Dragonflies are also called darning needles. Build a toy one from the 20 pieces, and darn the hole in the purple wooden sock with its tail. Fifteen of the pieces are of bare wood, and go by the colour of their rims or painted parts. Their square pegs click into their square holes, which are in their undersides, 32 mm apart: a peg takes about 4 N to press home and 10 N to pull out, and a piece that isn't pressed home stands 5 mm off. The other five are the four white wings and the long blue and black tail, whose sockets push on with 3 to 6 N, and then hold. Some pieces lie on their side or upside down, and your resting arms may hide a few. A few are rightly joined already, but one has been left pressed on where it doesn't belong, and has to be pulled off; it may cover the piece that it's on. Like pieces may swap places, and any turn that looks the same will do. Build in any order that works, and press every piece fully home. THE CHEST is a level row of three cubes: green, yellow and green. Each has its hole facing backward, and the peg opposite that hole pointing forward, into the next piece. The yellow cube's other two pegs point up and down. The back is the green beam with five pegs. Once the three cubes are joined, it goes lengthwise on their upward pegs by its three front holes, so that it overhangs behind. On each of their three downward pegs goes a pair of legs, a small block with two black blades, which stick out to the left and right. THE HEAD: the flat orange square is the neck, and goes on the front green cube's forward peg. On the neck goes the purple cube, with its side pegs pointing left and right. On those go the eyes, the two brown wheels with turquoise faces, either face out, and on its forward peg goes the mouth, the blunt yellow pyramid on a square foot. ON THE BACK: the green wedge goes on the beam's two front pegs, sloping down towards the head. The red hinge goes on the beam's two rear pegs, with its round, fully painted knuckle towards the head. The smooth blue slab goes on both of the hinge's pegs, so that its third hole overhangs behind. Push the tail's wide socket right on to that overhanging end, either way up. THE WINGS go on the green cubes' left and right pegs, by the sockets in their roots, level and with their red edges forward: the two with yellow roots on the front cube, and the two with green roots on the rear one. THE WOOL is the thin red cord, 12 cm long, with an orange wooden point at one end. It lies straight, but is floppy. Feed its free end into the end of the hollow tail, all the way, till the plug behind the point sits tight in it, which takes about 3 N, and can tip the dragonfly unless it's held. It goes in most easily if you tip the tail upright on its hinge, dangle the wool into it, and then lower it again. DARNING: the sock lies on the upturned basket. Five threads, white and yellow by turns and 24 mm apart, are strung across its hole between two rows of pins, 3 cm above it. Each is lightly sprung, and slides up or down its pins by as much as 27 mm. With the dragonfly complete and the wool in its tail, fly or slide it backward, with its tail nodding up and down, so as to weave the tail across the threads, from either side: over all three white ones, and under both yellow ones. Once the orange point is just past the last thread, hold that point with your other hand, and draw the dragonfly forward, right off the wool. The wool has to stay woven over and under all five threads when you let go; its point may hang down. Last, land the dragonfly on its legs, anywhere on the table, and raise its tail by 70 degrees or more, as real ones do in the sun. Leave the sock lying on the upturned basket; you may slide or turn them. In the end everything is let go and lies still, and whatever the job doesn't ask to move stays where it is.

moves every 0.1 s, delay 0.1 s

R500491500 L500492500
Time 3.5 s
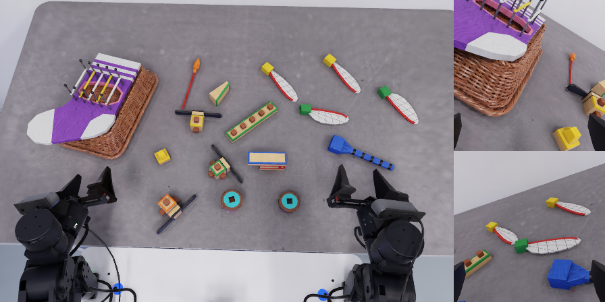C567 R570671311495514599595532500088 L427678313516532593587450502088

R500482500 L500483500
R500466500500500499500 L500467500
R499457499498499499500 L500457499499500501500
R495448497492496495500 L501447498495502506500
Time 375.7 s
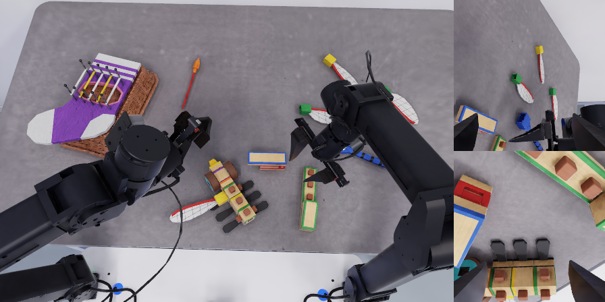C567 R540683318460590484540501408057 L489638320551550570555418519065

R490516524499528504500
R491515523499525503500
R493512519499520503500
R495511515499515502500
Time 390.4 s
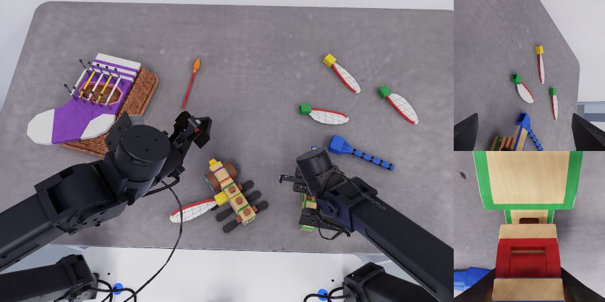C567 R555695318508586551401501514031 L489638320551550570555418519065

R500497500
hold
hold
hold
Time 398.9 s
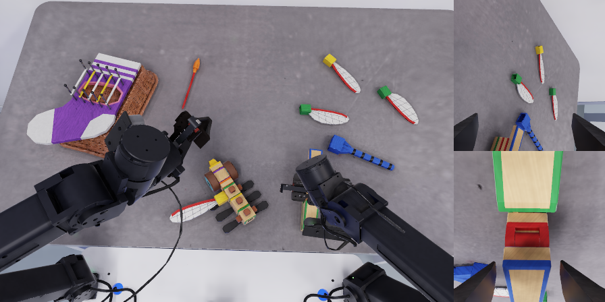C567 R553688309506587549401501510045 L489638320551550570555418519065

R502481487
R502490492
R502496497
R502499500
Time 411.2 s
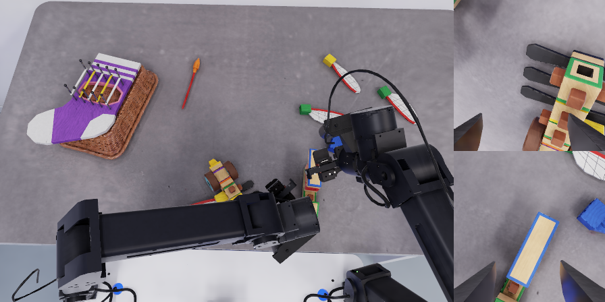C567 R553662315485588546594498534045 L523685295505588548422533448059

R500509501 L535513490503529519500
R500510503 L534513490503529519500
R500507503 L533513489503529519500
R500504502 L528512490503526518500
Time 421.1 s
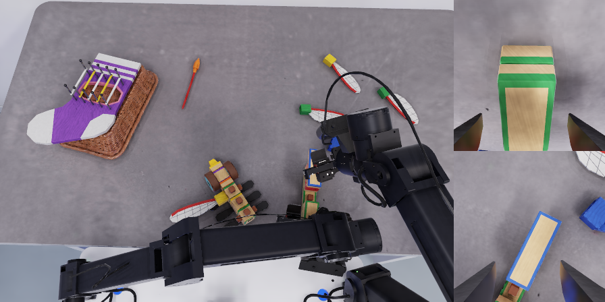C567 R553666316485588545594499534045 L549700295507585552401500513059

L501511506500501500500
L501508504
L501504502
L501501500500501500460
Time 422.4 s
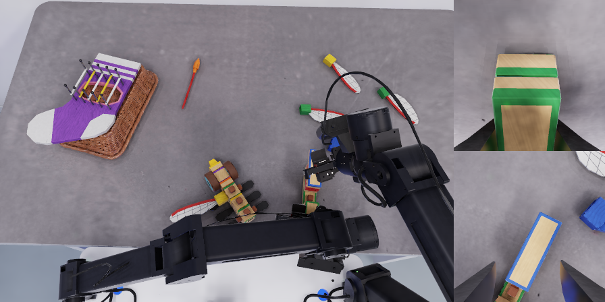C567 R553666316485588545594499534045 L550702296507586551401500514031

L500478502
L500477501
L499486501
L498495501
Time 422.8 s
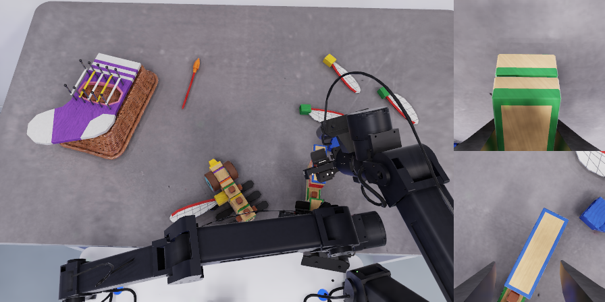C567 R553666316485588545594499534045 L550695296508586551401501514031

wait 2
L500498501
L500498501
L500498501
L500498501
L500498501
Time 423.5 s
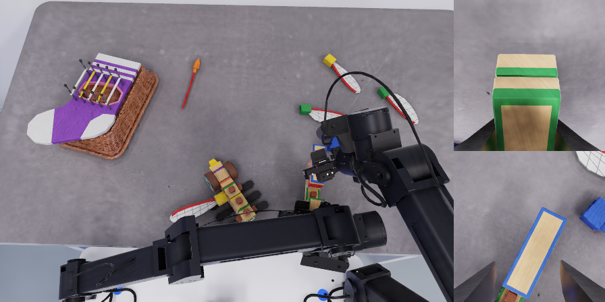C567 R553666316485588545594499534045 L549696296506586551401499514031

L501496501
L502495501
L502495501
L501496501
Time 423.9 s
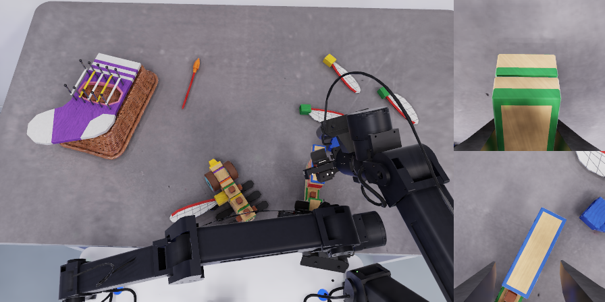C567 R553666316485588545594499534045 L550695296507586551401500514031

L500498501
L500498501
L501497501
L501496501
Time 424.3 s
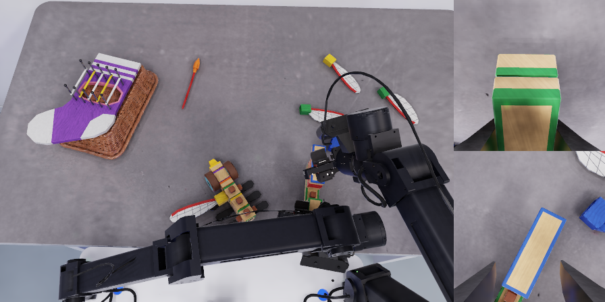C567 R553666316485588545594499534045 L550695296506586551401499514031

L501497501
L501498501
L501497501
L501497501
L500498501
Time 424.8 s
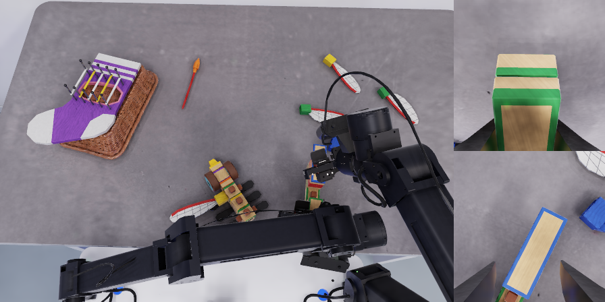C567 R553666316485588545594499534045 L550695296507586551401500514031

hold
L500498501
L501497501
L501497501
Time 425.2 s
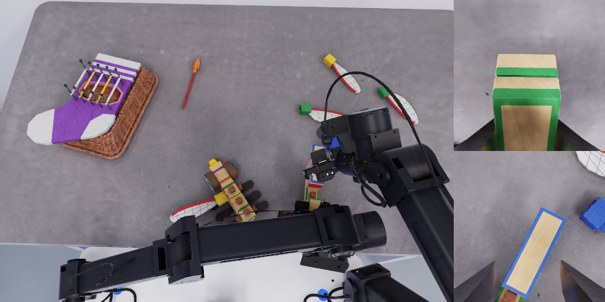C567 R553666316485588545594499534045 L549696296506586551401499514031

L502496501501500497490
L503495500500500495490
L506491500499499490490
L508487500499498487490
L509487500499498487490
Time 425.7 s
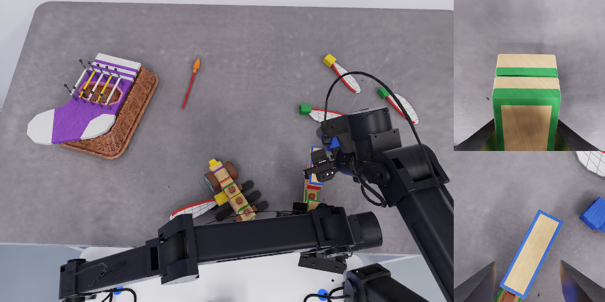C567 R553666316485588545594499534045 L550696295512586549401506513031

L508489501499498489490
L506491501499499492490
L505492502500499494490
L504492502501499495490
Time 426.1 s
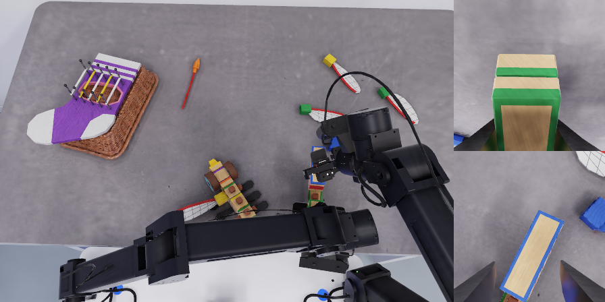C567 R553666316485588545594499534045 L551695294518586548402514512031

L503493502501499496490
L503492501501499497490
L503492501
L502492502
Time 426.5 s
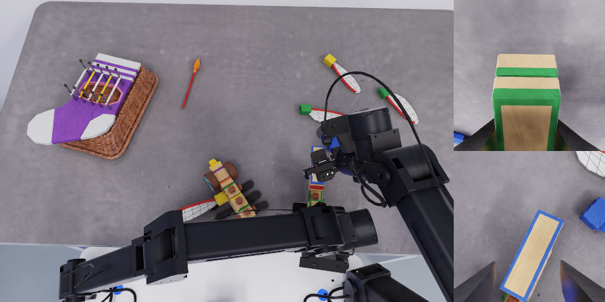C567 R553666316485588545594499534045 L551694294519586548402515511031

L502494501
L502494501
L501494501
L502494501
L502494501
L502494501
L502495501
L502494501
L501495501
L501495501
L501496501
L501496501
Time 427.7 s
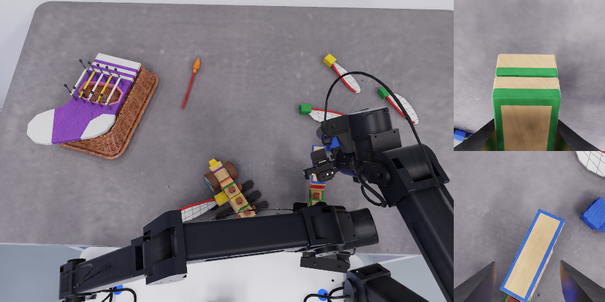C567 R553666316485588545594499534045 L552694294519586548402516511031

L501496501
L501496501
L501496501
L501496501
L501496501
L501496501
L501497501
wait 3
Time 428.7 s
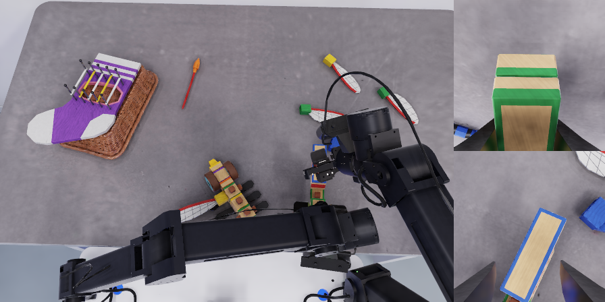C567 R553666316485588545594499534045 L552693295520585549402517511031

L500499500499500498490
L500498499499500496490
L500496498498499492490
L500495497496499489490
L502495497496499489490
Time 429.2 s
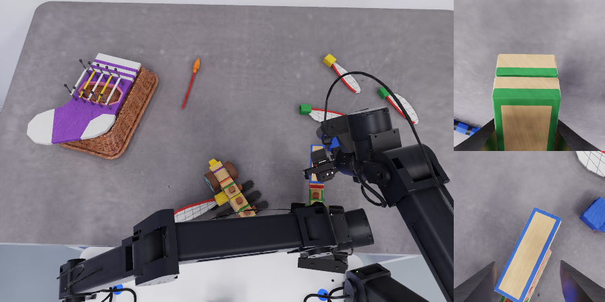C567 R553666316485588545594499534045 L550692294527584547404526510031

L503496498497499491490
L503498499498500494490
L502499499498500495490
L502499500498500497490
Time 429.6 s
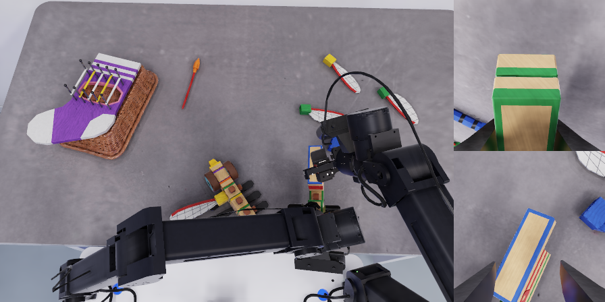C567 R553666316485588545594499534045 L551691293532583546406532509031

L502499500
L502499500
hold
hold
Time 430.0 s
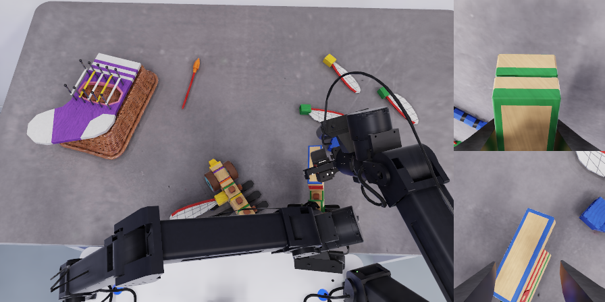C567 R553666316485588545594499534045 L551691293533583545406533508031

hold
hold
hold
hold
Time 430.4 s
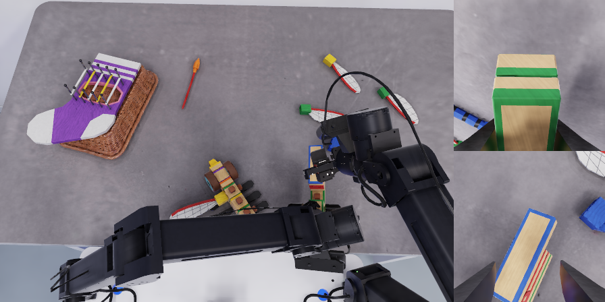C567 R553666316485588545594499534045 L551691293533583545406533508031

hold
hold
R510499501501504500500
R519499501501508500500
R535500502500515500500
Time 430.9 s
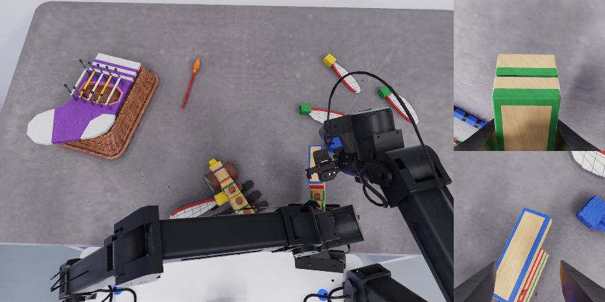C567 R558665316489588547597498526045 L551691293533583545406534508031

R547500503500520499500
R551500502500521499500 L496496501498497499490
R550500502500521500500 L492491503495494497490
R541501502500517500500 L486481507491488495490
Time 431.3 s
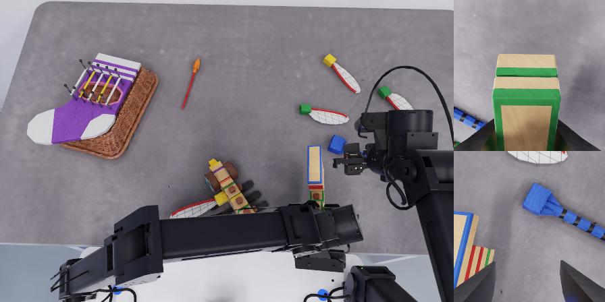C567 R575665317502588548600497500045 L550690293533584543406534504031

R531500502500513500500 L481473509488484493490
R520499503501508500500 L476467511484479491490
R514498503501505500500 L473465512482477490490
R506498503 L473466511481475490490
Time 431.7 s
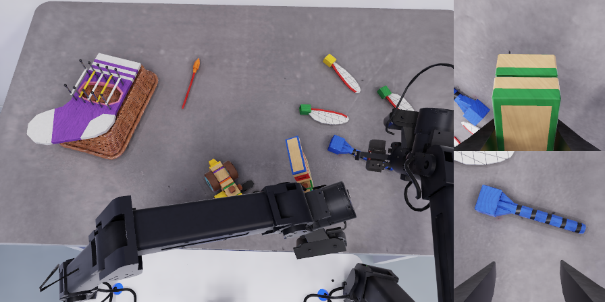C567 R585666317509588546599497486045 L541677299531588535415542470031

R502498503 L473469509481475491490
R500498502 L475474505481474493490
R500498502 L475478504482473494490
R499498502 L476483502483472495490
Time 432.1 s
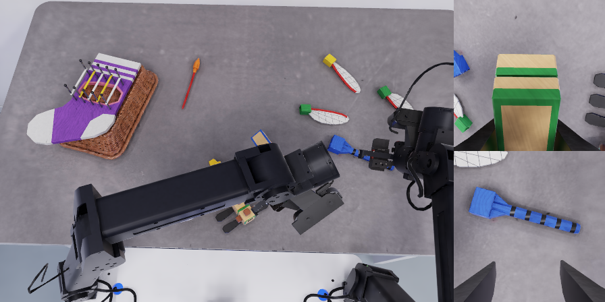C567 R585665317510588546599497486045 L532667303529592526435538434031

R499499502 L477487501483471496490
R499499502 L480491499484470498490
R499499502 L480495498485470500490
R499499502 L482501497487470502490
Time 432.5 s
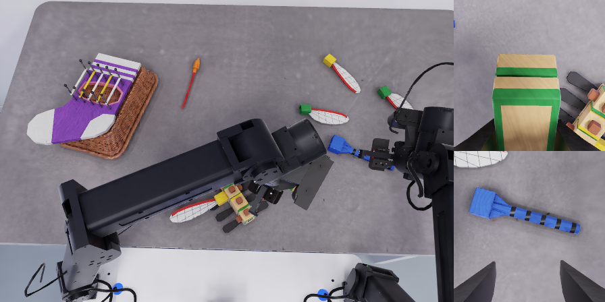C567 R585665317510588546599497486045 L526663303522596519466526410031

R500499502 L483507496487469503490
L484509495487469504490
L485508496487469504490
L485509496487469504490
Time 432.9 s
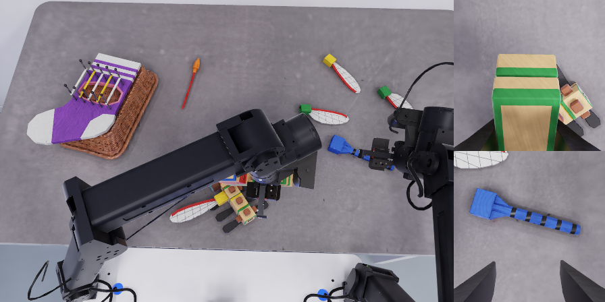C567 R585665317509588547599497486045 L521665303513598512498512401031

L484509495487469504490
L484508495487469504490
L484508495487469504490
L484508495487469505490
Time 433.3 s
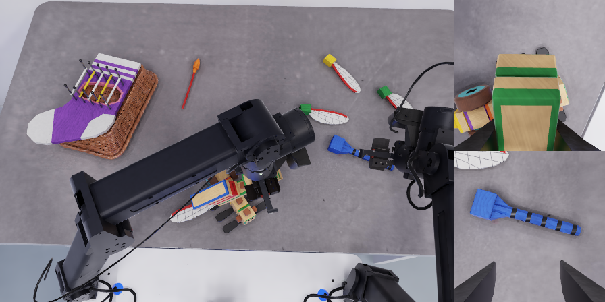C567 R585665317509588547599497486045 L515668303505600499541497409031

L485508495487469505490
L485509494487469505490
L485508494487469505490
L484507494487469505490
